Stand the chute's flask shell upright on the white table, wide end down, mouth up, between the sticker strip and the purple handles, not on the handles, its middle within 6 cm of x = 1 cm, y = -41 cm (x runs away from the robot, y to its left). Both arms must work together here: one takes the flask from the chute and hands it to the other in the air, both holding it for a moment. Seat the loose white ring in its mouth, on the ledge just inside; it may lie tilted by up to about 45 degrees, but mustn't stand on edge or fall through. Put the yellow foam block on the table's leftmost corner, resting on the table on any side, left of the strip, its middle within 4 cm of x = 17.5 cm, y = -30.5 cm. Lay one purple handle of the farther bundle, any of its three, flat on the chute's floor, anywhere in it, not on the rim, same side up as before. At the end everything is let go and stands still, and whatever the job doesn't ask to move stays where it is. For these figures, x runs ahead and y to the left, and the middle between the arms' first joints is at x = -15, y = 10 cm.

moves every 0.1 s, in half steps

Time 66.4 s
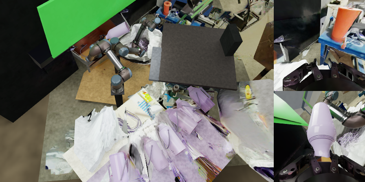C563 R404999738556522580547572448058 L574999798507570571600497493048

R502494498
R500496498
R500496498
R500496500
R500496500
R500496500
R500496500
R500496500
hold
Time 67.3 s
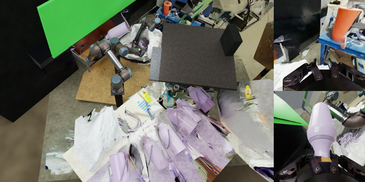C563 R405999738556521580547572448058 L574999798507570571600497493048

hold
hold
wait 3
R512476500506504502490
R546406501518516506490
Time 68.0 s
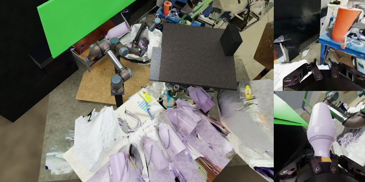C563 R405999738556521580546572449058 L574999798507570571600497493048

R600302494536532509490
R596314494534530509490
R651224471550546513490
R623282471540538511490
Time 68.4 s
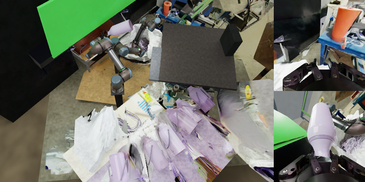C563 R414999737564513576539580454058 L574999798507570571600497493048

R683198432556554517490
R647264439546544513490
R613322450534534509490
R664258399550548515490
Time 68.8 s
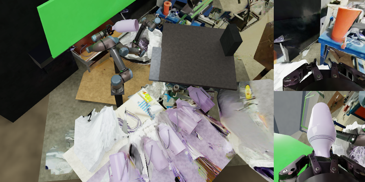C563 R434989730578502563525591466058 L574999798507570571600497493048

R630310415538538511490
R701222340560562519490
R661282365548550515490
R624336391536538511490
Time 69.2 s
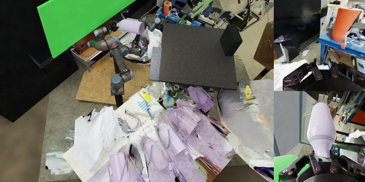C563 R454961716589497545513597481058 L574999798507570571600497493048

R663298329550552517490
R625346361538542513490
R676296280556562521490
R636344321544548517490
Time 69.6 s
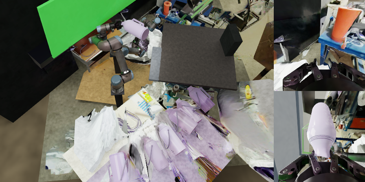C563 R471940697596496526505600498058 L574999798507570571600497493048

R601386362532536513490
R618374314540546515490
R629366271546554519490
R610388302540548515490
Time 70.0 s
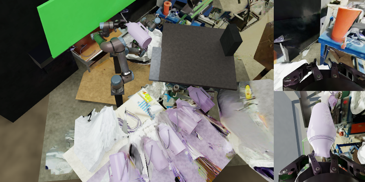C563 R486924675600500507499599515058 L574999798507570571600497493048

R604398292540548517490
R577426332532538513490
R552450381522528510490
R532470425514518506490
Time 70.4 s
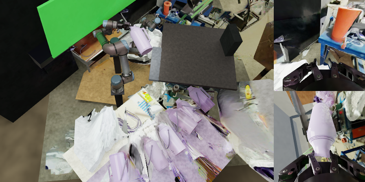C563 R496913654599506490497596529058 L574999798507570571600497493048

R517484460508510504490
R508494482
R504498492
hold
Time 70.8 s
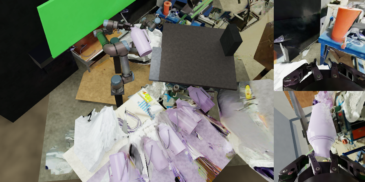C563 R497912650599507487497595531058 L574999798507570571600497493048

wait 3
R518498484506504500490
R561494433524516504490
R621492353552532507490
R679494254584554508490
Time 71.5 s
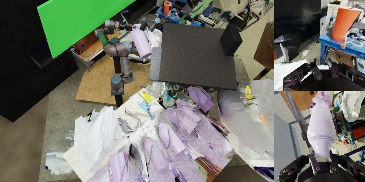C563 R502912646598509484497593537057 L574999798507570571600497493048

R654496281576548506490
R613500330558536503490
R621510271576550500490
R634528185602568494490
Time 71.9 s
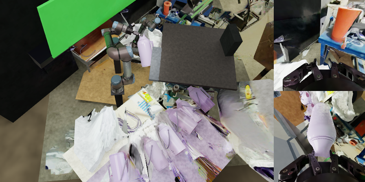C563 R522911617593520468506575566057 L574999798507570571600497493048

R612526220590562494490
R580524282570548495490
R566540231586562488490
R544534295566546491490
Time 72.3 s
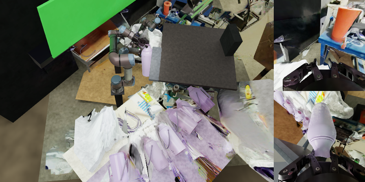C563 R534915584584532456527546584057 L574999798507570571600497493048

R538558209594570482490
R523548271574556484490
R504570216593574474490
R494558284570556479490
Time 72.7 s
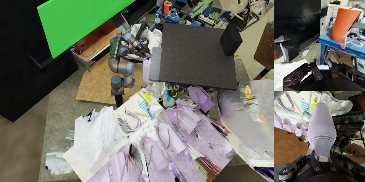C563 R537921554574544448551514585057 L574999798507570571600497493048

R473576251583570472490
R455586249587574468490
R458570301569560473490
R450570319565558473490
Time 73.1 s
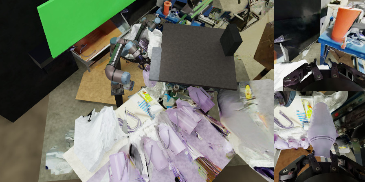C563 R534930525564554445573481566057 L574999798507570571600497493048

R457556367550546477490
R468540409536532483490
R479526444522520490490
R487514470512510494490
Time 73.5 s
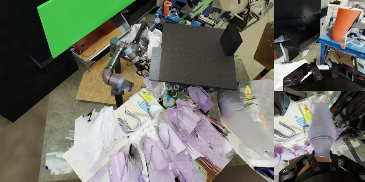C563 R529935512560558445579465550057 L574999798507570571600497493048

R494508486506504498490
R498504494
hold
hold
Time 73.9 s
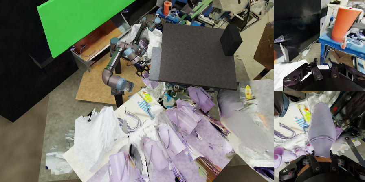C563 R529936511560559446580463548057 L574999798507570571600497493048

hold
hold
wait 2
R498502496498504500490
R490508484498514504490
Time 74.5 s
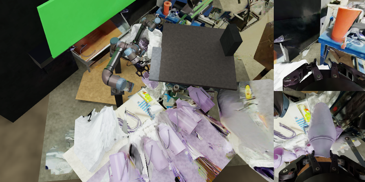C563 R529936511560559446580463548057 L574999798507570571600497493048

R475516467496530508490
R457526447494550516490
R441534429494570522490
R422544414495588526490
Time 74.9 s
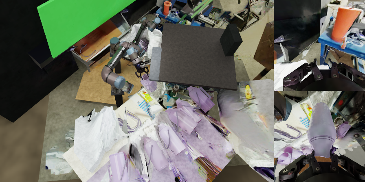C563 R525939506545561435589469533057 L574999798507570571600497493048

R408552406495604530490
R394558402495616532490
R384562406495624534490
R380564412497630536490
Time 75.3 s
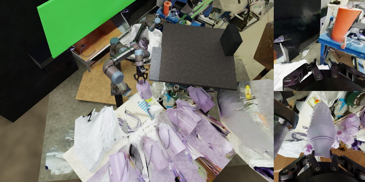C563 R513945494504563422598482490057 L574999798507570571600497493048

R380564424497630534490
R387560434497626534490
R395556448497618530490
R409550458499606528490
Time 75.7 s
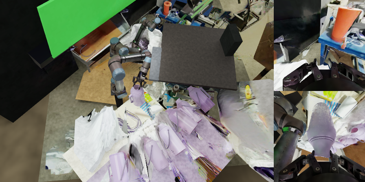C563 R499953486456559432581494442057 L574999798507570571600497493048

R425542470498588524490
R446530479498564518490
R466520489498542512490
R480510494500524506490
